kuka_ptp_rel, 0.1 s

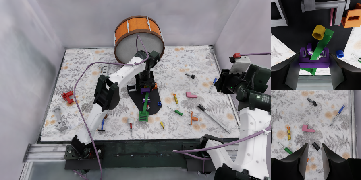R joints -20 51 61 -46 -17 -12, 256 -355 261, 82 1 -57, 1 -100 0, 25. L joints -42 142 136 -80 -1 -46, 340 -20 71, 6 -2 -100, 7 -100 3, 52. Camera -126 23 853, 51 2 -86, 0 -100 -2

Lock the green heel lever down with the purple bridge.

R: GRIP(25.0)
L: PTP_REL {A1 0.00, A2 -0.03, A3 -0.81, A4 0.78, A5 0.03, A6 -0.39}
L: GRIP(11.4)
